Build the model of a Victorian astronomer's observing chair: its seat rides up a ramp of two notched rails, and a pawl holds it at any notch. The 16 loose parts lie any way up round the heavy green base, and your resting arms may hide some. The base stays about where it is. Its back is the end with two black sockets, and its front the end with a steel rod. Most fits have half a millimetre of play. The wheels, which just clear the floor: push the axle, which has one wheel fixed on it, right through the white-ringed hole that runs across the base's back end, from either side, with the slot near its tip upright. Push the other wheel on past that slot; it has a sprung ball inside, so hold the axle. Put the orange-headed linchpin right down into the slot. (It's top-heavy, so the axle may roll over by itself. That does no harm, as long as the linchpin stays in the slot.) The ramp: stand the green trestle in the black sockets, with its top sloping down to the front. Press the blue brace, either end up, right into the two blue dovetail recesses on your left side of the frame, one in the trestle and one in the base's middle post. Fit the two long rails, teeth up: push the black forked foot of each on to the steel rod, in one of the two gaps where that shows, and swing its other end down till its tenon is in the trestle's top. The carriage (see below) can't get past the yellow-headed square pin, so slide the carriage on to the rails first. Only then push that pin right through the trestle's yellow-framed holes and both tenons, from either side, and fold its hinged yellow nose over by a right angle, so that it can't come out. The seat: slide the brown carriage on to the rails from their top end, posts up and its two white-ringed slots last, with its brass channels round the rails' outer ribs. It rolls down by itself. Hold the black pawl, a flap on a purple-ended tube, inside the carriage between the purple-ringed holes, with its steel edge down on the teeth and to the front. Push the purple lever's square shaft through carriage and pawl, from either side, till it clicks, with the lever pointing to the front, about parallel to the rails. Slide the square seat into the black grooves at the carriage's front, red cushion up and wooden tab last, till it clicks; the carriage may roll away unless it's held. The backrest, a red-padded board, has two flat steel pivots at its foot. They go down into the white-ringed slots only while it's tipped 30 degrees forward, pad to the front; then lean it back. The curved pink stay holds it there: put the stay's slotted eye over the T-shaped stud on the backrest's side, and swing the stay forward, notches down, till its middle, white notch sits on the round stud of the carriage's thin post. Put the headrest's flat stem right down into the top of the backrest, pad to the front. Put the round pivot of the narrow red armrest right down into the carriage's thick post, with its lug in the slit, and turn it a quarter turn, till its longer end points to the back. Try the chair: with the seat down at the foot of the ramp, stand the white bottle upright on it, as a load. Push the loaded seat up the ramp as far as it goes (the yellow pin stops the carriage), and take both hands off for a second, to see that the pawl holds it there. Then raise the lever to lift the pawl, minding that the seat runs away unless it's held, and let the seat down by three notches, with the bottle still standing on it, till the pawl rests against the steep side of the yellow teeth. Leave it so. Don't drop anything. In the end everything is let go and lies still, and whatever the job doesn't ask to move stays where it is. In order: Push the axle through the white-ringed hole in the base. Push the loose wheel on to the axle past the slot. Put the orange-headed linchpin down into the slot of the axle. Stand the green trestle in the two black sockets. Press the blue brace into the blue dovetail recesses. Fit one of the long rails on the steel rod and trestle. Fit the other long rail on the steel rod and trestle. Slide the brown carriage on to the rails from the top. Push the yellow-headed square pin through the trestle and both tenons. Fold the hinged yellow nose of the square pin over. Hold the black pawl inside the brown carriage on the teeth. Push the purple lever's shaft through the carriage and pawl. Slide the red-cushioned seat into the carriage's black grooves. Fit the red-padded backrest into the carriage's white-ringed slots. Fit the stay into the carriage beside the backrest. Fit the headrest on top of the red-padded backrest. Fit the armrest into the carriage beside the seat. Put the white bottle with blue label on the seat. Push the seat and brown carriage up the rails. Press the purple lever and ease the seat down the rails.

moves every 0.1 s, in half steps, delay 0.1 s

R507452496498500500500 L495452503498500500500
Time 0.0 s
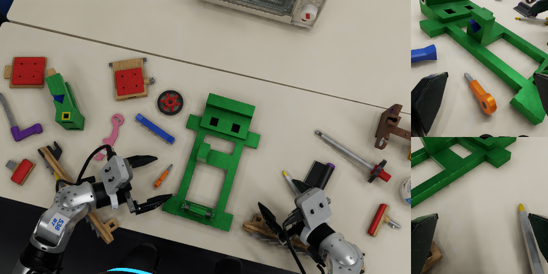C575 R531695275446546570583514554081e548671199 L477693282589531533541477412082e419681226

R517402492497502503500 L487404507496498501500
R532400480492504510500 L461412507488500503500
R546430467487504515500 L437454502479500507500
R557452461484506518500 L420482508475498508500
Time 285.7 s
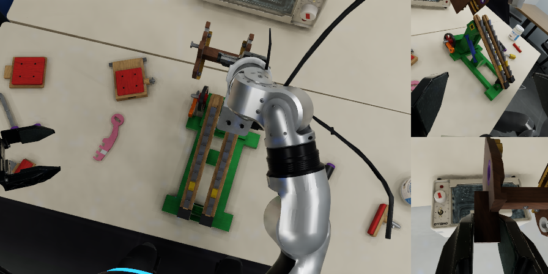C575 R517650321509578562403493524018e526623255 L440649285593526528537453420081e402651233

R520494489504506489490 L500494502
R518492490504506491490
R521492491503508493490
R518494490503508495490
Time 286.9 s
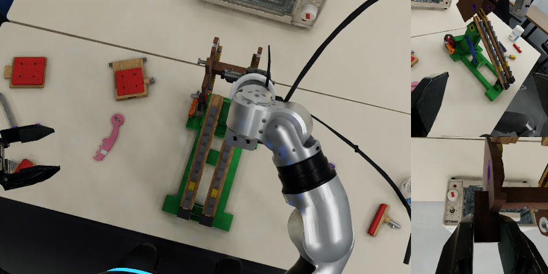C575 R518652317515577562403500523018e533626253 L440648285593525528537454419081e401650233

R513492503502508500490
R513490503504508499490
R511490504504508501490
R511490504504508501490
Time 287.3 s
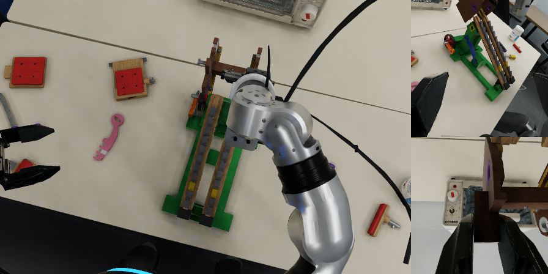C575 R518652317515577562403500523018e533626253 L440648285593525528537454419081e401650233

R513492503502508502490
R513492503502506502490
R515492503502506502490
R513492503502506500490
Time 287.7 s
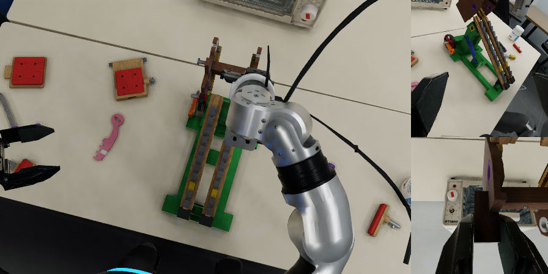C575 R518652317515577562403500523018e533626253 L440648285593525528537454419081e401650233

R513490503502508500490
R513490503504508499490
R513490503504508501490
R511490504504508501490
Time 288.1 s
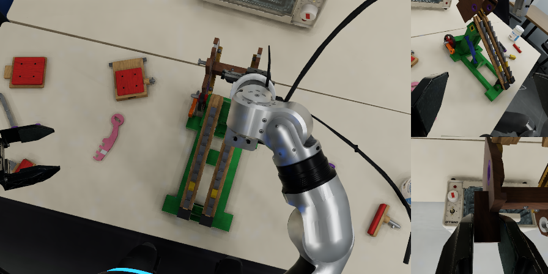C575 R518652317515577562403500523018e533626253 L440648285593525528537454419081e401650233

R513490505502508502490
R513492503502508500490
R513492503502506500490
R511490504504506499490
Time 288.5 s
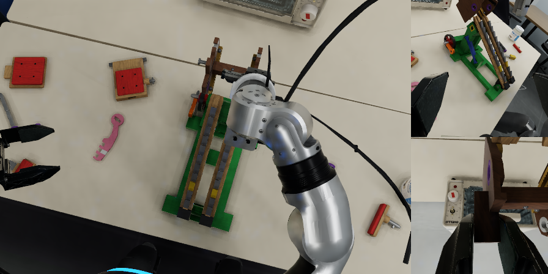C575 R518652317515577562403500524018e533626253 L440648285593525528537454419081e401650233

R513490503504506499490
R513490503504508501490
R513490503504508501490
R513490505504508501490
R513492505502508500490
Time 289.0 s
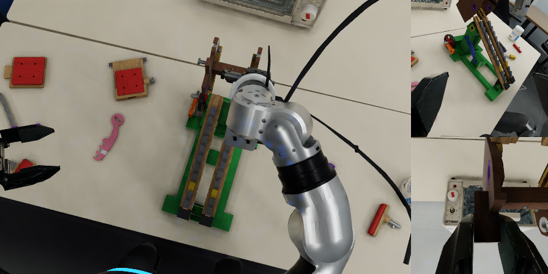C575 R518652317515577562403500523018e533626253 L440648285593525528537454419081e401650233

R515492505502508500490
R513490503502506500490
R513488503504506499490
R513488503504506499490
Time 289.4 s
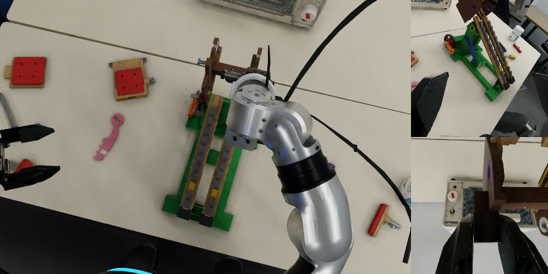C575 R518652317515577562403500523018e533626253 L440648285593525528537454419081e401650233

R517486502504508501490
R523484501507512503490
R520484500505510503490
R513488501504508501490
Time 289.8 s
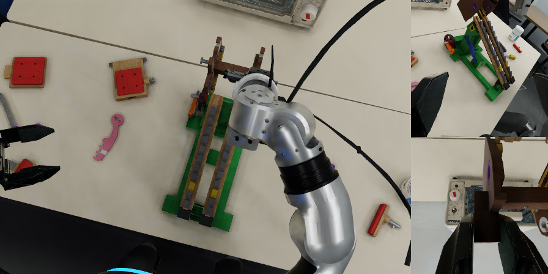C575 R520651316516576563403499525018e534626253 L440648285593525528537454419081e401650233

R511490502502508502490
R513490503504508501490
R511490504504506501490
R511490504504506499490
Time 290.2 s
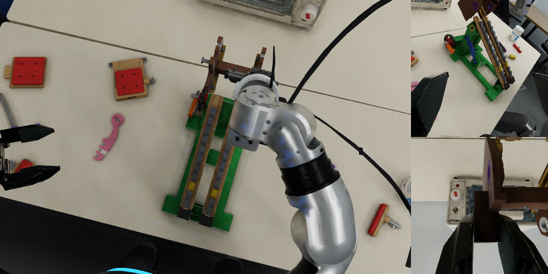C575 R519651316515576563403499525018e534626252 L440648285593525528537454419081e401650233

R513492503502508500490
R513492503502508500490
R513492503502508500490
R513490503504506501490
R513490503504506501490
R513490503504506499490
R511492504502508500490
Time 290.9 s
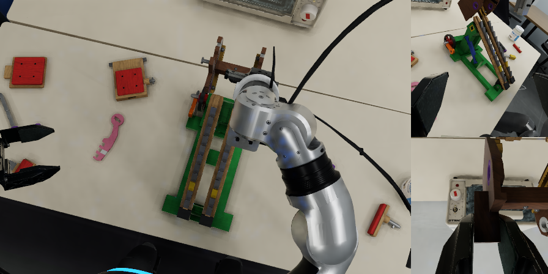C575 R519651316515576563403499525018e534626252 L440648285593525528537454419081e401650233

R513492503502508500490
R513492503502508500490
R513490503504506501490
R513490503504508501490
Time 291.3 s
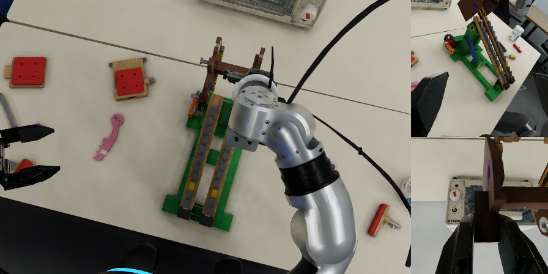C575 R519651316515577562403499525018e534626252 L440648285593525528537454419081e401650233

R513490503504508501490
R513492503502508500490
R513492503502506500490
R513492503502506500490
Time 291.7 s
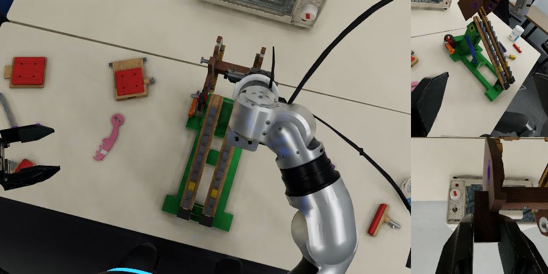C575 R519651316515577563403499525018e534626252 L440648285593525528537454419081e401650233

R513492503502508500490
R512490506504508501490
R511490504504508501490
R511490504504508501490
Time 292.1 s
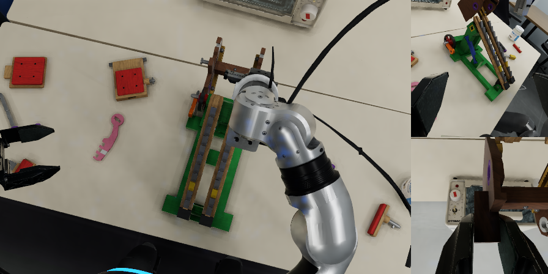C575 R519651316515577562403499525018e534626252 L440648285593525528537454419081e401650233

R513490503504508499490
R515492503502508500490
R513492503502506500490
R519490502504508501490
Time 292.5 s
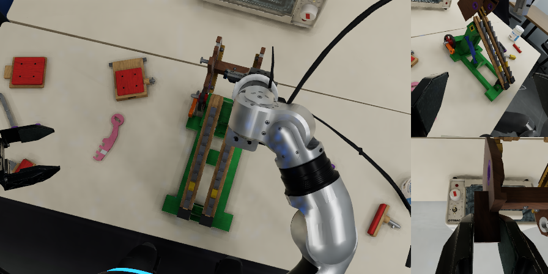C575 R519651316515577563403499525018e535626252 L440648285593525528537454419081e401650233

R523486501506512501490
R521486503504512501490
R513488503504510501490
R511492504502508502490
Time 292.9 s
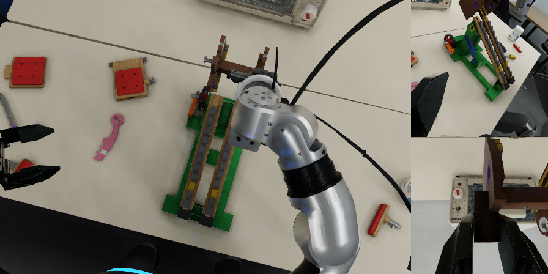C575 R520650316516576563404499527018e535626252 L440648285593525528537454419081e401650233

R511490504504506501490
R513490503502506500490
R513490503502506500490
R513490503504508499490
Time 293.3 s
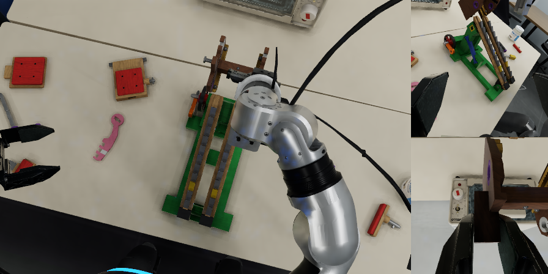C575 R521651316517576562404499527018e535626252 L440648285593525528537454419081e401650233

R511488504504508501490
R511488504504508501490
R513490503504508501490
R513490503504508501490
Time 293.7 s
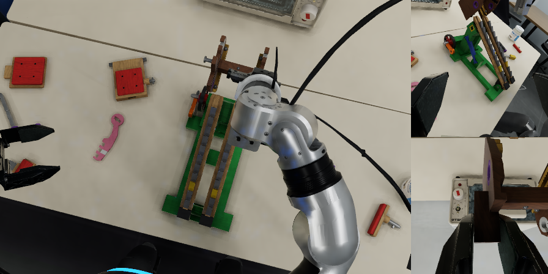C575 R520650316517576563404499527018e535626252 L440648285593525528537454419081e401650233

R513490503504506501490
R513492503502508500490
R513492503502508500490
R513492503502508500490
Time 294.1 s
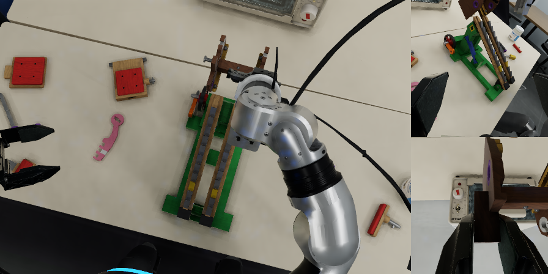C575 R520650316516576563404499527018e535626252 L440648285593525528537454419081e401650233

R513490503502506502490
R513490503504506499490
R511490504504506499490
R513490503504508501490
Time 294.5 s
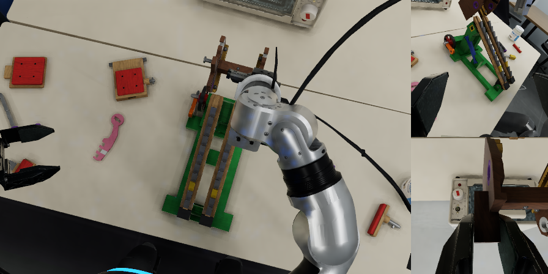C575 R520651316516576563404499527018e535626252 L440648285593525528537454419081e401650233

R513490503504508501490
R513490503504508501490
R515490503502508500490
R515492503502508500490
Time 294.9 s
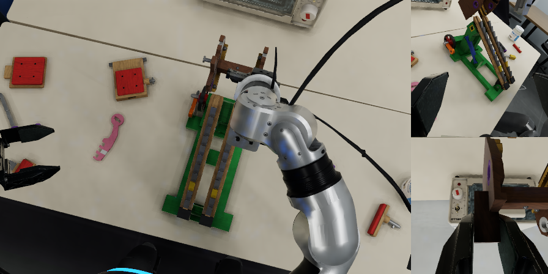C575 R520650316516576563404498527018e535626252 L440648285593525528537454419081e401650233

R515492503502508500490
R511490504504506501490
R511490504504506501490
R513490501504508501490
R513490501502508500490
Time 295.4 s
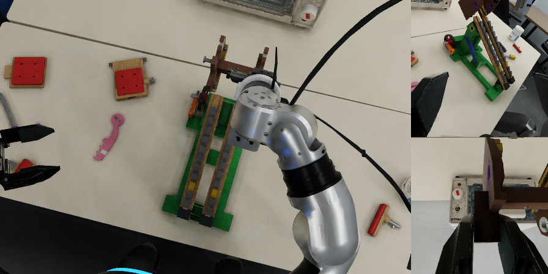C575 R520650316516576563404498527018e535626252 L440648285593525528537454419081e401650233

R512494499502508500490
R511496495502508502490
R508496492504506501490
R508496492504508501490
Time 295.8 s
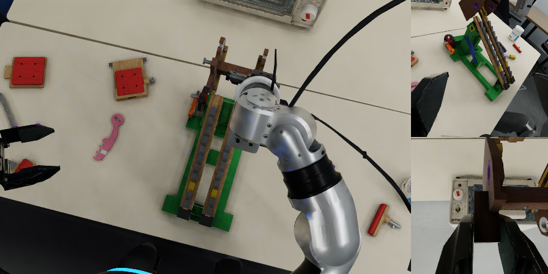C575 R520651315517576563404499527018e536626252 L440648285593525528537454419081e401650233

R506496490502506502490
R506498490502508502490e514488489
R508498488502508502490e515486486
R508502488502508500490
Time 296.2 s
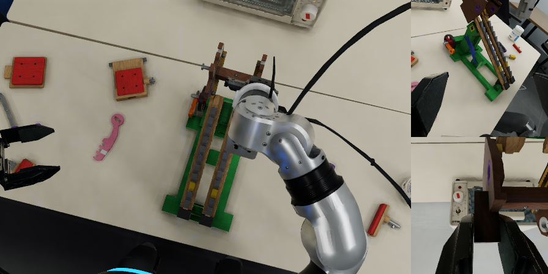C575 R520652313517576563404498528018e538626250 L440648285593525528537454419081e401650233

R506502490502506500490
R508500490502506500490
R510500490502508502490
R508500490502508502490
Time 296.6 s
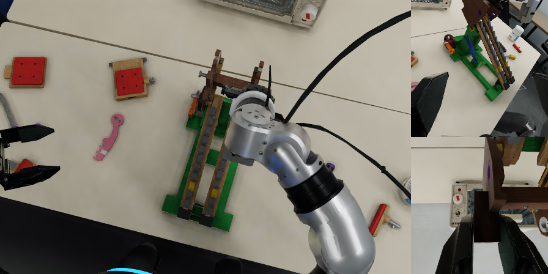C575 R518653310516576563404499526018e540626249 L440648285593525528537454419081e401650233

R508500490504508501490e511486487
R508500490504508501490e511484485
R509500494502508502490
R507500494502508502490
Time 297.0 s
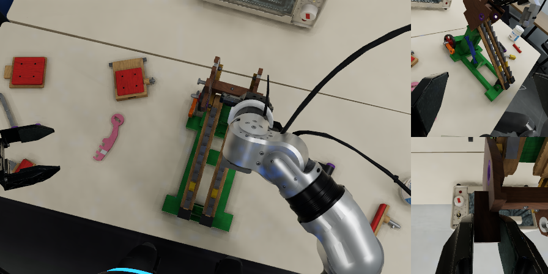C575 R518654307516576563404499526018e542625247 L440648285593525528537454419081e401650233

R509498494502508502490
R508500492504508499490
R508500490502508502490
R508500490504508501490e508486488
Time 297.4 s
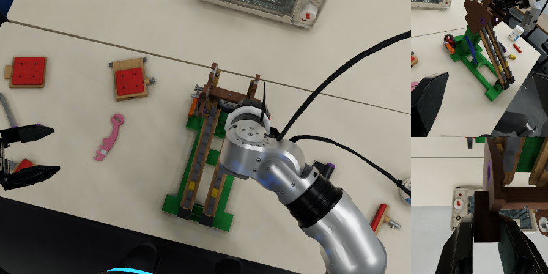C575 R517655305517576563404499526018e543624247 L440648285593525528537454419081e401650233

R508500490502508502490e506484488
R509500496502508502490
R509498502502508502490
R512492508504508501490
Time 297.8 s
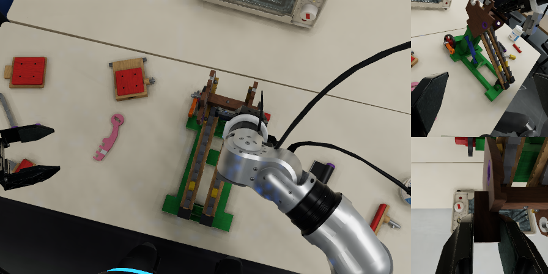C575 R516657303517576562404499527018e543623245 L440648285593525528537454419081e401650233

R512492508504508501490
R512492506504506501490
R512492506504506501490
R512492506504506501490
R512492508504508501490
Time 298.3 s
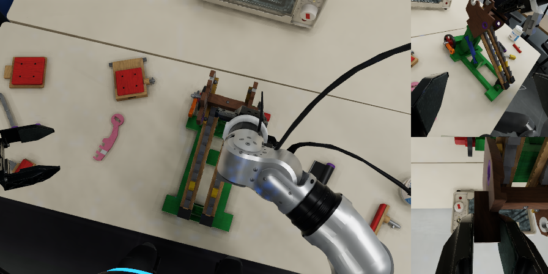C575 R516657303516576563404499526018e543623245 L440648285593525528537454419081e401650233

R512492508502508502490
R512492508502508502490
R512492508504508501490
R512492508504508499490
R512492506504508499490
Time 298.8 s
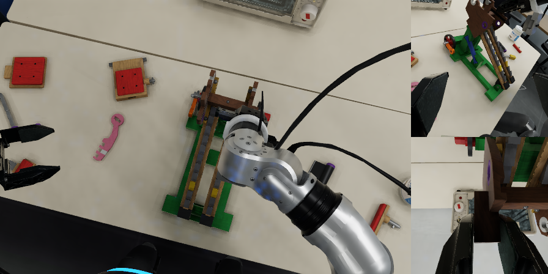C575 R516657303516576563404499527018e543623245 L440648285593525528537454419081e401650233

R512492506502506502490
R512492506504506501490
R512492508504506501490
R512492508504508501490
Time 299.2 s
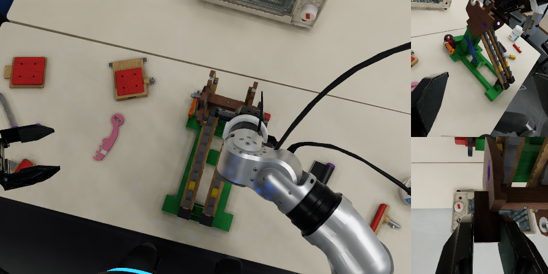C575 R516657303516576562404499526018e543623245 L440648285593525528537454419081e401650233

R512492508504508501490
R512492508504508501490
R512492506502508502490
R512492506502508502490
R512492508504508501490
R512492508504508501490
R512492508504508501490
R512492506504508501490
R512492506504508501490
R512492506502506502490
R512492508502506502490
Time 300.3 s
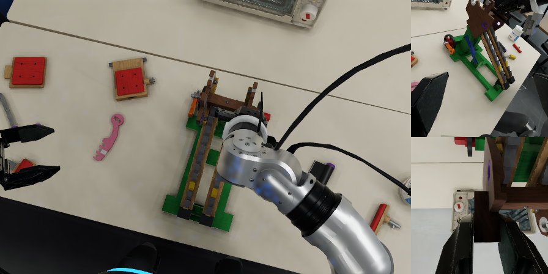C575 R516657303516576563404499527018e543623245 L440648285593525528537454419081e401650233

R512492508502508502490
R512492508504508501490
R512492508504508501490
R512492508504508501490
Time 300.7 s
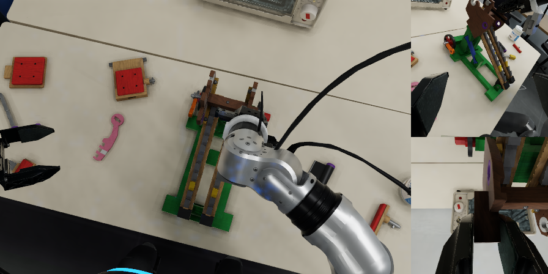C575 R516657303516576562404499527018e543623245 L440648285593525528537454419081e401650233

R512492508504508501490
R512492508504508501490
R512492506504508501490
R512492506504508501490
R512492506502506502490
R512492508502506502490
R512492508504508501490
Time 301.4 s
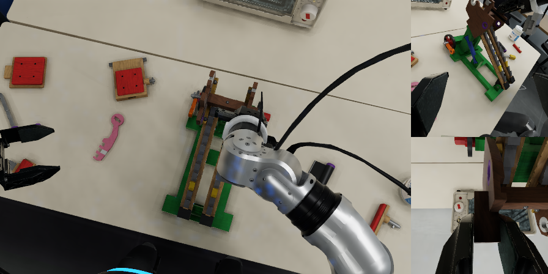C575 R516657303516576562404499526018e543623245 L440648285593525528537454419081e401650233

R512492508504508501490
R512492508504508501490
R512492506504508501490
R512492506504508501490
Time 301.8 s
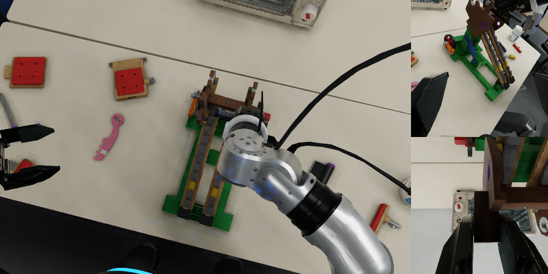C575 R516657303516576562404499527018e544623245 L440648285593525528537454419081e401650233

R505504485504508501490
R497516462504508501490
R490524447504508499490
R490524447504508499490
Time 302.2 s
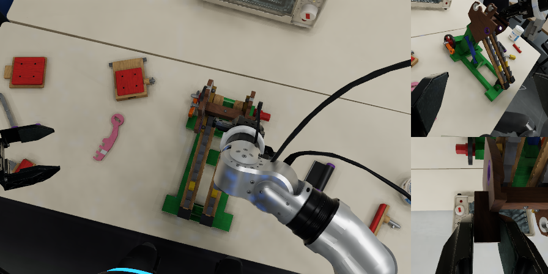C575 R515660297517576563404499527018e545624244 L440648285593525528537454419081e401650233

R490526445504508499490e508494490
R490528445502506502490e504490491
R497518468502506502490
R498516472502508502490
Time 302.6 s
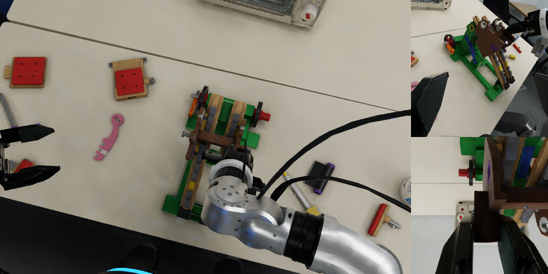C575 R511664287517576562404499527018e546624243 L440648285593525528537454419081e401650233

R498516472504506501490
R497518470504506501490e493490504
R500510484504506501490e492482500
R503508487502506500490
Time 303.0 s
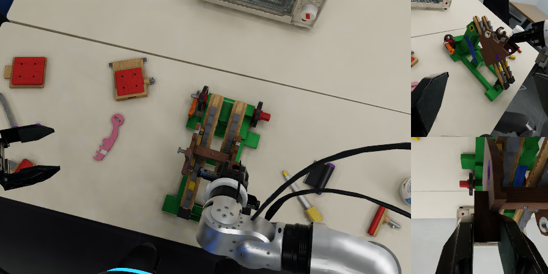C575 R510667281517575563404499527018e546624243 L440648285593525528537454419081e401650233

R503512487500508502490
R501510487502506500490
R502506491504506501490e489486505
R505506493502506502490e486480503
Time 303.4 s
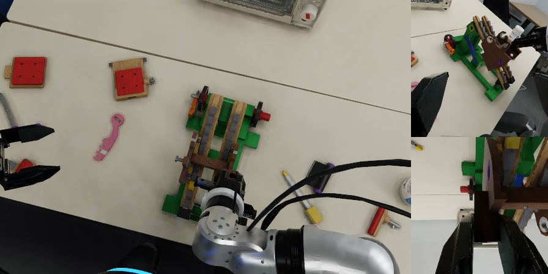C575 R509668278518576563404499528018e544622244 L440648285593525528537454419081e401650233

R504508491500506502490
R504510491500508502490
R505506495502506500490
R506502501504506499490e490488502
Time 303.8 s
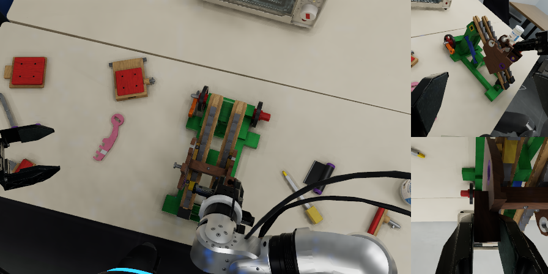C575 R508670276517576562404499528018e542620245 L440648285593525528537454419081e401650233

R507500505502506500490e492488500
R507502505502506502490
R508502506502506502490
R508500506502506502490
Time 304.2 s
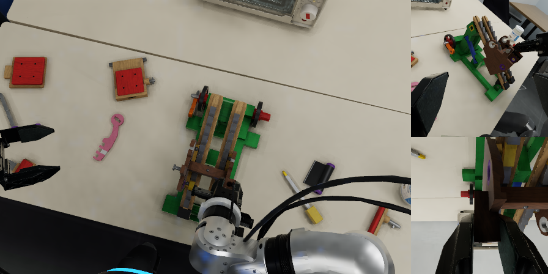C575 R508670276517576563404499528018e541618245 L440648285593525528537454419081e401650233

R508500506502506500490
R508500506502506500490
R508500506502506500490
R508500508502506500490
R508500506502506500490
R508500506502506500490
R508500506
R504498507502506502490
R502494510502506502490
R502494510502506502514
